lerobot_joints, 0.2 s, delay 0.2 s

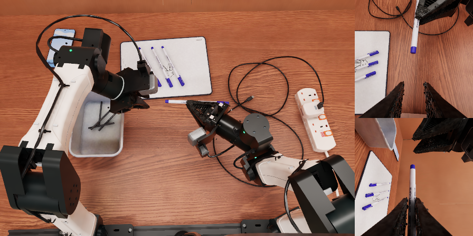R joints 24 91 21 66 -30 -88, 319 -19 173, 60 80 -6, 8 1 100, 8. L joints -8 102 87 -70 38 81, 330 100 183, -2 -63 -78, -100 0 3, 23. Camera 7 24 905, 35 -1 -93, -3 -100 0
{"right_j1.pos": 24.5, "right_j2.pos": 91.2, "right_j3.pos": 20.6, "right_j4.pos": 66.2, "right_j5.pos": -29.8, "right_j6.pos": -88.3, "right_grip.pos": 8, "left_j1.pos": -7.6, "left_j2.pos": 102.4, "left_j3.pos": 87.1, "left_j4.pos": -70.1, "left_j5.pos": 38.4, "left_j6.pos": 80.5, "left_grip.pos": 25}

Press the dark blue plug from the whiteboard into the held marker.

{"right_j1.pos": 25.7, "right_j2.pos": 97.2, "right_j3.pos": 24.2, "right_j4.pos": 67.8, "right_j5.pos": -23.8, "right_j6.pos": -77.2, "right_grip.pos": 2, "left_j1.pos": 1.7, "left_j2.pos": 100.9, "left_j3.pos": 87.4, "left_j4.pos": -76.7, "left_j5.pos": 39.9, "left_j6.pos": 89.5, "left_grip.pos": 26}
